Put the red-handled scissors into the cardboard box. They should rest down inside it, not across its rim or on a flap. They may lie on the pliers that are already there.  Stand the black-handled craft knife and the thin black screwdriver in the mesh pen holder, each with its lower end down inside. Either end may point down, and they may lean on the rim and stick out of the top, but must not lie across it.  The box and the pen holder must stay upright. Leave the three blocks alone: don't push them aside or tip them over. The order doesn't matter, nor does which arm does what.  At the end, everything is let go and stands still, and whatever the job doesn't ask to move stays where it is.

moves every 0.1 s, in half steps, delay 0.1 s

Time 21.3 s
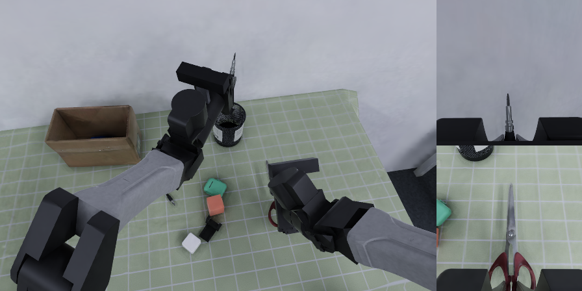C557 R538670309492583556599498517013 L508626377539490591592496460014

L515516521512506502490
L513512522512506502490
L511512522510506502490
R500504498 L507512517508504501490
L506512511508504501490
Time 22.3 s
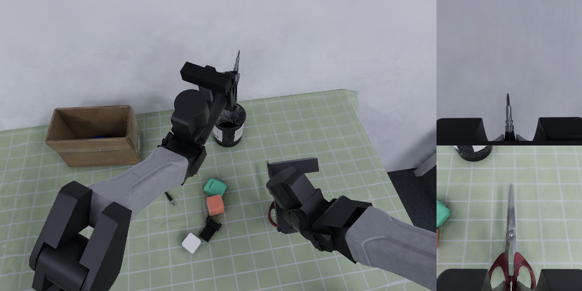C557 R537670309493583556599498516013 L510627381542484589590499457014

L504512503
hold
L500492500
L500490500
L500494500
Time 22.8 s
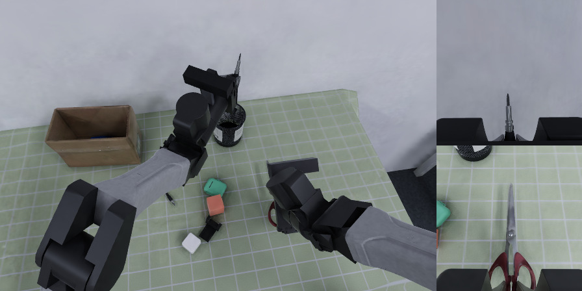C557 R537670309493583556599498516013 L511630381543484589590500456014

hold
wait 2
R500508500 L498512498
R500514500 L499526496496500499490
R500522500 L499550494
R498524502 L497574493493500503490
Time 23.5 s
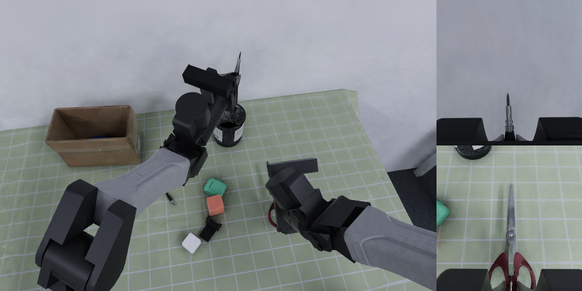C557 R538670308493583555599498516013 L511628381543482589590500456013

R498522500 L497582493491500503490
R502526498 L497588493489500504490
R503526496 L497578491489500504490
R505526497 L495562491491500503490
R505526497 L497552491
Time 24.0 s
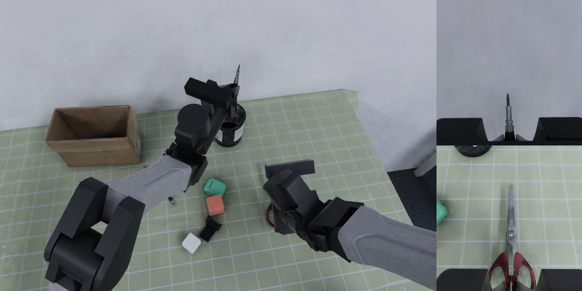C557 R537673309493583555599498516013 L510637381543485589590500456013

R505524497 L497548493
R505522497 L497550493
R505520497 L497550493494500501490
R505518497 L497552493494500501490
R505518497 L497550493494500501490
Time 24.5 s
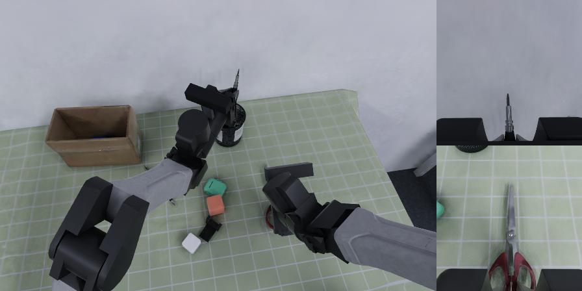C557 R537675309493583556599498516013 L510641381543484589590500456013

R505520495 L497550493493500503490
R507518495 L497544493493500503490
R507514495 L497540493493500503490
R507512495 L497534491494500501490
R505510495 L497534491494500501490
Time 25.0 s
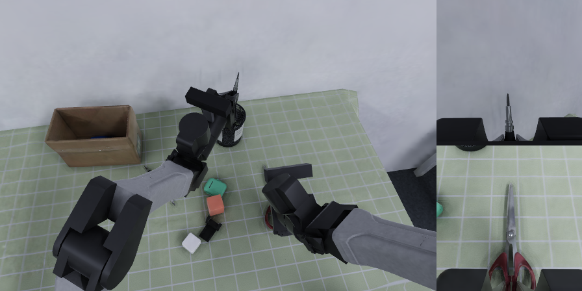C557 R537677309493583556599498516013 L510644381543484589590500456013

R507510495 L497534493493500503490
R507510495 L497536493491500503490
R503506496 L497532493493500503490
L499524496
L500512498
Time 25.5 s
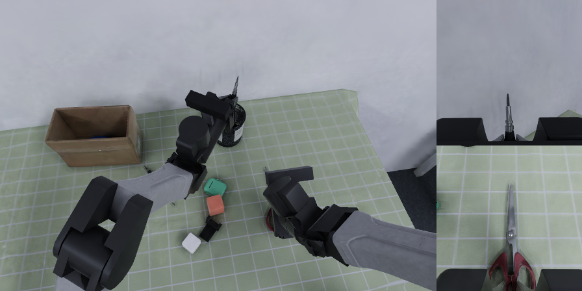C557 R537678308493583555599498516013 L510647380543486589590500456013

hold
L500496500
L500494500
L500494500
L500496500
L500494502
L500496500
L500494502
L500494500
L500496500
R502500498500500500514 L500494500500500498522
R502500498500500500514 L500496500500500498522
R502500500500500500514 L500496500500500500521
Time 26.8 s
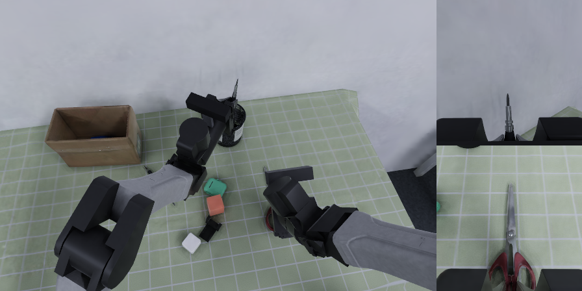C557 R537678308493583556599498516021 L510649380543487589590500456024

L500496500
L500496500
L500496500
L500496500
L500496500
R500494502 L497488495
R500488500 L494478489
R500478500 L488462476
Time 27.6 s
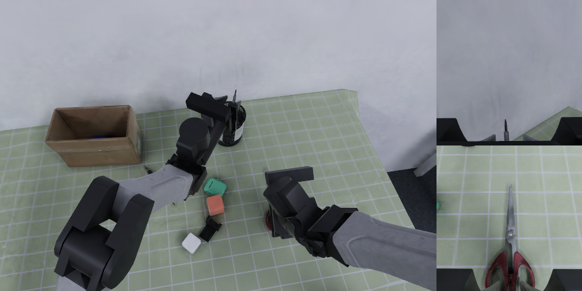C557 R537678308493583556599498516026 L510649380543488589590500456035

R500470500 L484442463
R500454502 L477420452
R497444506 L474410445507500497500
R500434510 L468418436505500497500
R506432511 L464428432
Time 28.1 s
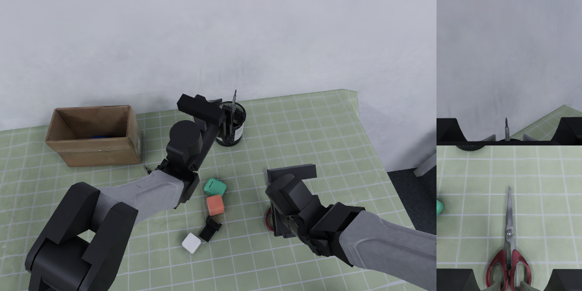C557 R538675308493583555599498516026 L506643373543490590590500456035

R509450506 L476450450
R515452504500500498500 L471460455501494496500
R520450503 L465466452495490495500
R527436508502498498500 L454482446485484496500
R532426517 L449482453481478493500
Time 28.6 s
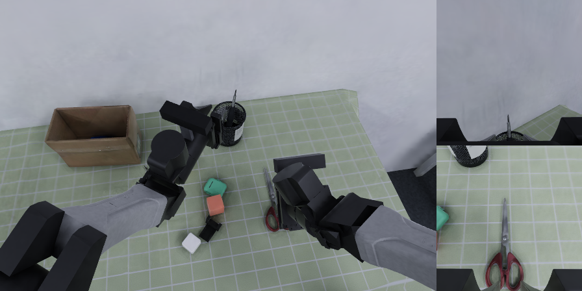C557 R540665310494582557599498514026 L499635360542492591591499458035

R535422520506498501500 L444494467473470492500
R541426521 L442518473465466492500
R546430519504494501500 L442542473456462495495
R548430518504494501500 L442554471452460496495
R548428518504492501500 L443560467450460496500
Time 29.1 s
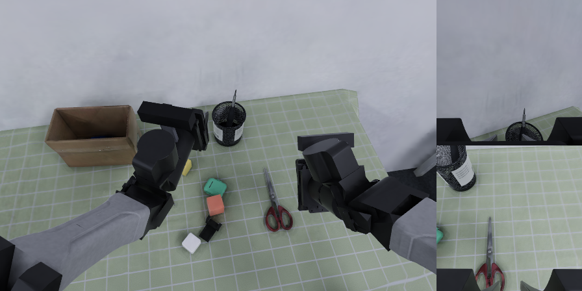C557 R549652315495579561600498510026 L489632355525503597596489476030

R546426519504492501500 L441556466452460496500
R545426521506492501500 L439548466452460494500
R546426519506492501500 L438536468454458495500
R546428517506492501500 L438526470457458493496
R546426517506490501500 L436524470459458493500
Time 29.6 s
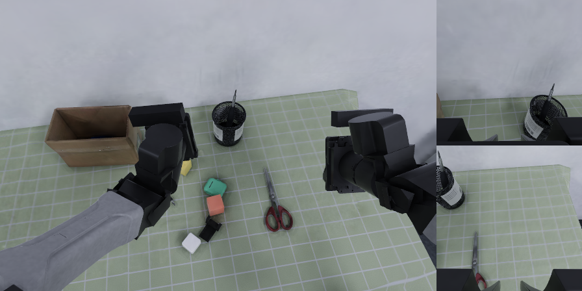C557 R560640321496576565600499507026 L480642350503530595599484502029

R546426519506490501500 L437528466459458493500
R544426519506490501500 L433534463456456495500
R542426519506490501500 L433540463456456495500
R542430519506490501500 L435548461454458495500
R544436519504490501500 L437564462452458496500
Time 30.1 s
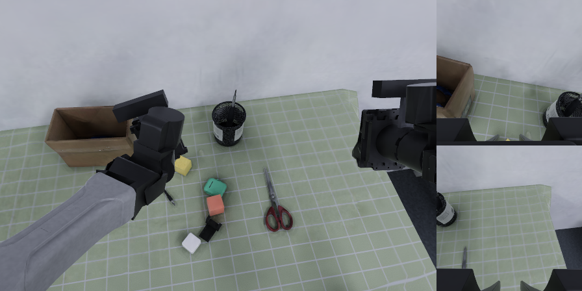C557 R571626327497571570600499505026 L470645346484551585594482529025

R544442519502492500500 L438580458448458498500
R525462510500490500500 L455572463457470501500
R519464509500490502500 L460564461461472502500
R517466507498490502500 L463552464465474501500
R520462511500492502500 L466542472470474499500
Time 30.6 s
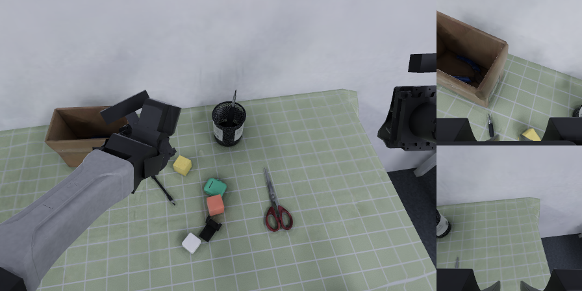C557 R580617332497568573600499504026 L462653341470569566586489550025

R515468508502494500500 L471532479478480501500
R510474504500492502500 L473532480478482501500
R506480501498492502500 L479530480480484501500
R510478504500494502500 L482528485482486501500
R510478504500494502500 L482528485484488501500
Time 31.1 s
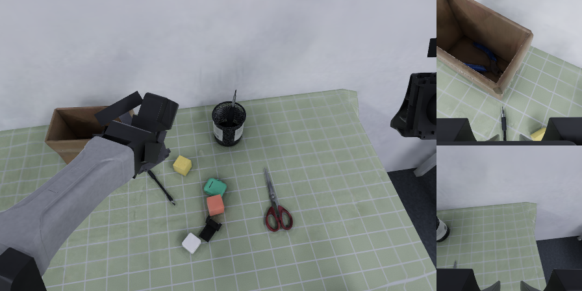C557 R584612334497567574600500505026 L458657339464576554579494560025

R506480503500494502500 L484526485484488499500
R505478505500494500500 L485524490486490500500
R505480505500494500500 L487522492486490500500
R506480503 L489522492486490500500
R504486501 L493520493488494498500
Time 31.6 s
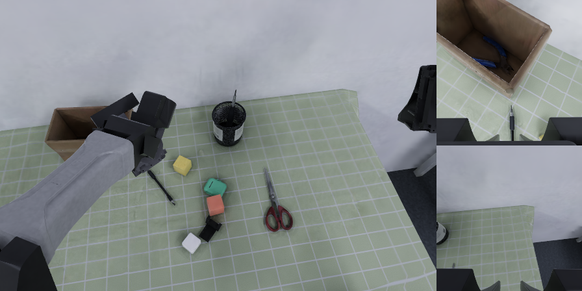C557 R586609335497567575600500505026 L455659337461579547576498565025

R500490500 L495518493490496498500
R496494497500494502500 L497516491492498499500
R496492499 L499514496494498499500
R496492499 L501514496
R496492499 L500514498
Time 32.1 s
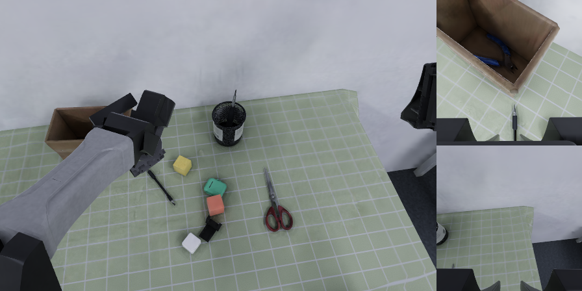C557 R587609335496567575600500505026 L454660337461580544574500567025

R498494500 L500512498
R498496500 L500510500
L500502500
hold
L500496502
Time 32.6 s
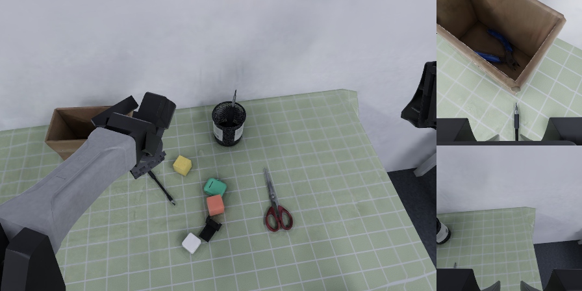C557 R587608335494566575600500507026 L454662336460582542574501567025

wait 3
L501508504
L503520507502500502500
L506538513504502503500
L507556517506502503500
L506566515503502505500
L504568511503502507500
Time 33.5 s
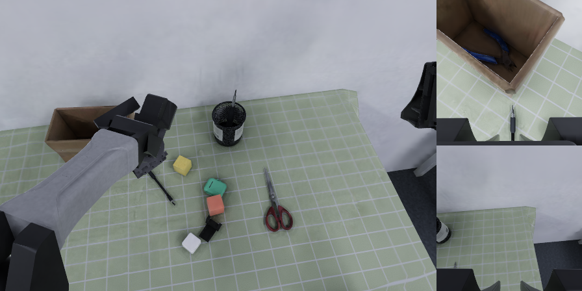C557 R587608335494567574600501507026 L455664338461581544574499567025

L502546511503502507500
L501536508505502505500
L501530508505502505500
L499528506503502505500
L500530502501502506500
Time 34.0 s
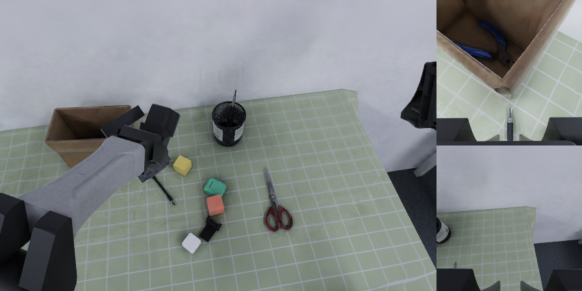C557 R587608335494567574600501507026 L455672340461581544574499568025

L500532500501502506500
L499528496499502506500
L497530493499502506500
L499530496499502506500
L499530496499502506500
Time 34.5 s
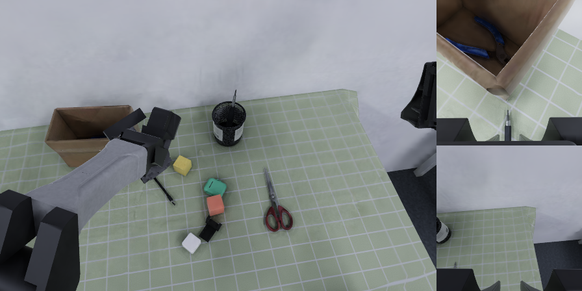C557 R587608335494567574600501507026 L455676341461580545574498568025

L499530496499502506500
L497528493499502506500
L497524491499502506500
L497520493499502506500
L497516493499502506500
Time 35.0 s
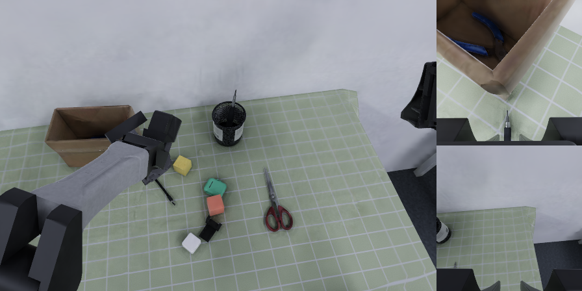C557 R587608335494567574600501507026 L455678341461580545574498568025

L497516493499502506500
L497516491497502508500
L497516491497502508500
L497514491497502506500
L499510494
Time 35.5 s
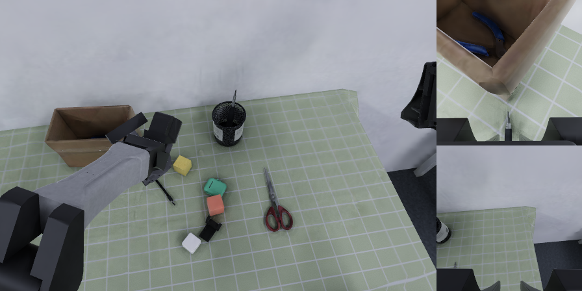C557 R587608335494567574600500507026 L455679340460580545574499568025

L500504498
hold
hold
hold
hold
L502500500500500500475
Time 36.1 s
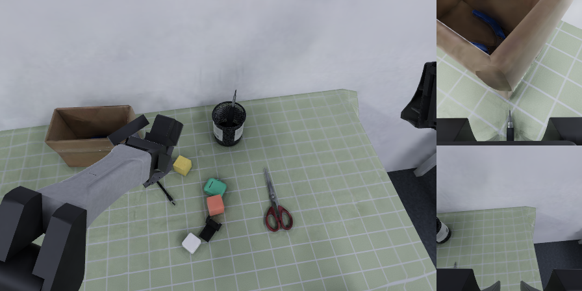C557 R587608335494567574600500507026 L455680340459579545574500567025

L502500500500500500475
L500500498500500500487
L500500500500500500493
L500500498500500500493
L500500500500500500493
L500492498
L498484500
L498460498
L498436498
L498410498
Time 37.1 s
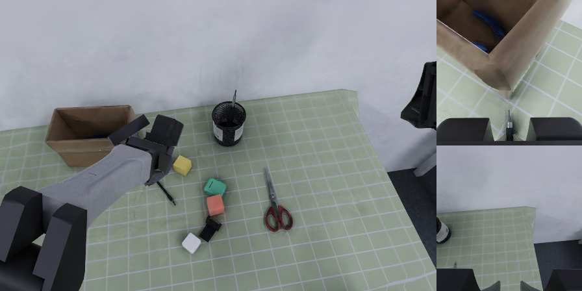C557 R587608335494567574600500507026 L455680339459579544574501567007

L499384504
L501394506507500497493
L499414504507500497493
L498440500
L496456497
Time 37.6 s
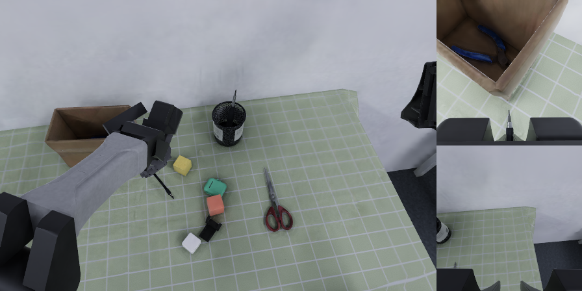C557 R587608335494567574600500507026 L455671340458580544574502567007

L498460500
L499458504507500497493
L501458508509500497493
L500462510509500497493
L501476508507498497493
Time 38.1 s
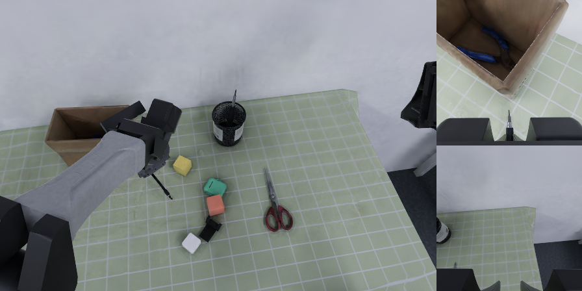C557 R587608335494567574600500507026 L455667339458580543574503567007

L499494504
L498510498
L499512496
L501512496
L500512498
L500512498
L498512498
L500512498
L500510498
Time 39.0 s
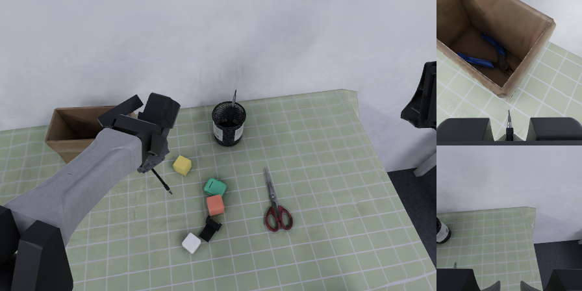C557 R587608335494567574600500507026 L455664340459579546574500567007

L500510498
L509498506504506503493
L520484513510512504493
L540456529520522503493
L559430540532530505493
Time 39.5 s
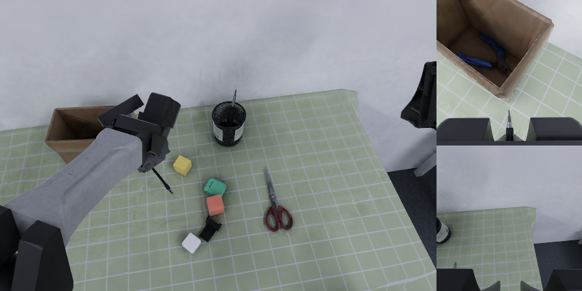C557 R587608335494567574600500507026 L456664341460578547575499566007

L569408549540536506493
L572386554546536505493
L568374559552536506493
L563372561552536506493
L562382558552536506493
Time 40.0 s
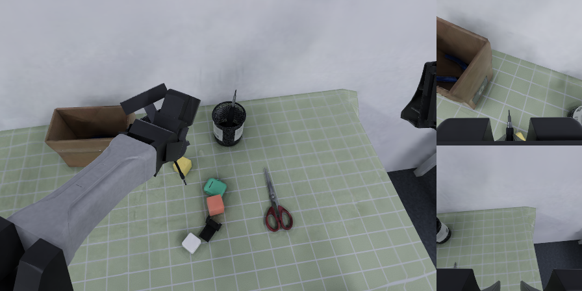C557 R587608335494567574600500507026 L469653348471567568588491547007

L560390554552536506493
L559402550550538506493
L562404546550540506493
L565402547552540504493
L568398545554542504493
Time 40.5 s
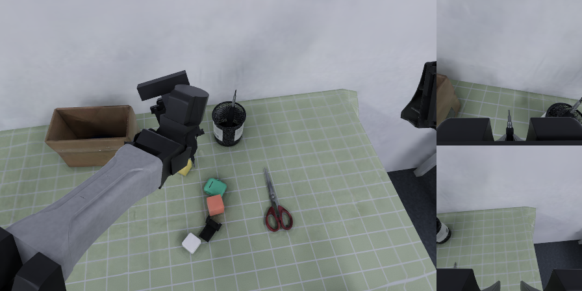C557 R587608335494567574600500507026 L479644357483550585595486527007

L570394543554542503493
L570394543556542503493
L572400542554542503493
L575412540554542504493
L580434543550542506493
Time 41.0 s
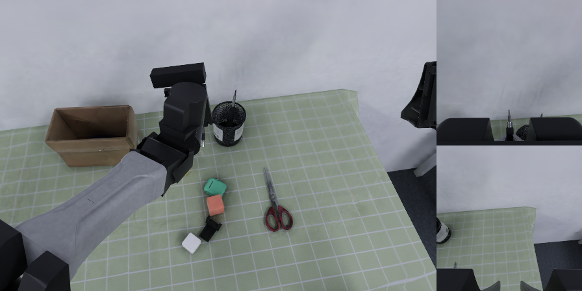C557 R587608335494567574600500507026 L490630366506523597599484498007

L586458544547542509493
L590472547543540509493
L585466542543536507493
L576454534540532504493
L565446526538526502493
